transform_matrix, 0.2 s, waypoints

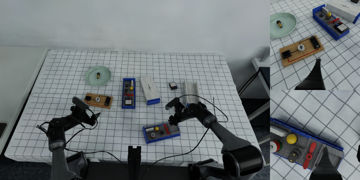R 252 -184 87, 23 23 -95, 66 -75 -3, 52. L 234 248 168, 67 -41 -63, -53 -85 -1, 69. Camera -133 21 928, 55 2 -83, 5 -100 1
right matrix: 0.721 0.655 0.227 0.252 0.612 -0.755 0.234 -0.184 0.325 -0.030 -0.945 0.087; gripper: 0.052
left matrix: 0.523 -0.533 0.665 0.234 -0.343 -0.846 -0.408 0.248 0.780 -0.015 -0.625 0.168; gripper: 0.069

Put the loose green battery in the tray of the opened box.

right matrix: 0.815 0.530 0.235 0.276 0.504 -0.848 0.167 -0.210 0.288 -0.017 -0.958 0.080
left matrix: 0.524 -0.532 0.666 0.234 -0.343 -0.847 -0.407 0.248 0.780 -0.015 -0.626 0.168; gripper: 0.070
